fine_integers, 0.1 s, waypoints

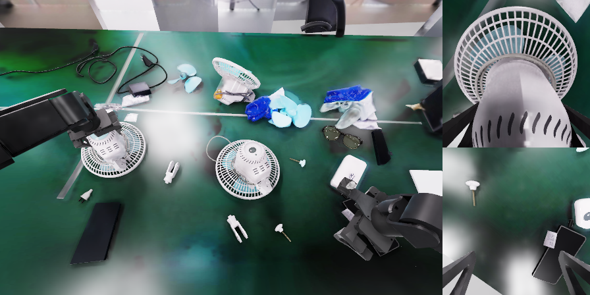R 303 -272 135, 15 15 -98, 70 -71 0, 99. L 562 414 108, 11 9 -99, 54 -84 -1, 87. Base. Camera 215 28 633, 51 2 -86, 1 -100 -1
30317,-27162,13504,-28170,-11611,-2927,9930,56209,41425,10814,-29556,-8724,-2079,8729,0,0,0

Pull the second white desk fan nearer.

30346,-27159,13478,-28157,-11526,-2872,9980,55556,40471,10957,-29670,-8650,-1658,4650,0,0,4
